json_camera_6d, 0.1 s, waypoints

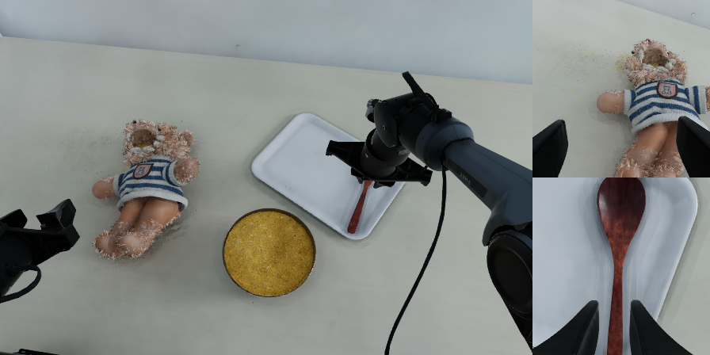R 182 1 695, 8 37 93, 93 31 -20, 19. L -305 50 542, 4 -49 87, 97 -19 -15, 74. Camera 677, 0 -53 -85
{"right": {"position": [0.182, 0.001, 0.695], "rotation": [0.366, -0.874, 0.319, 0.928, 0.315, -0.201], "gripper": 0.019}, "left": {"position": [-0.305, 0.050, 0.542], "rotation": [-0.240, -0.852, -0.466, 0.970, -0.193, -0.147], "gripper": 0.074}}

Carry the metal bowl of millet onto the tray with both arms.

{"right": {"position": [0.174, 0.001, 0.670], "rotation": [0.371, -0.865, 0.338, 0.926, 0.320, -0.200], "gripper": 0.018}, "left": {"position": [-0.291, 0.042, 0.543], "rotation": [-0.265, -0.881, -0.392, 0.961, -0.208, -0.182], "gripper": 0.073}}
